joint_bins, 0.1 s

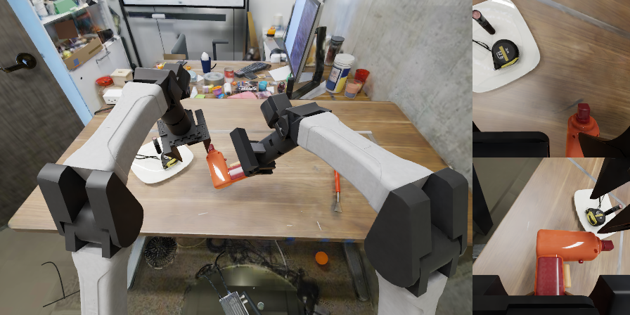R joints 23 118 109 -57 -34 -88, 428 -2 146, 9 64 -76, 86 34 39, 37. L joints -8 125 131 -74 2 -26, 455 155 173, 37 -9 -93, 26 -95 19, 74. Camera 15 27 623, 69 1 -72, 2 -100 0

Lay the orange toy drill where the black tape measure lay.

128 128 128 128 128 128 0 127 129 131 124 131 127 255
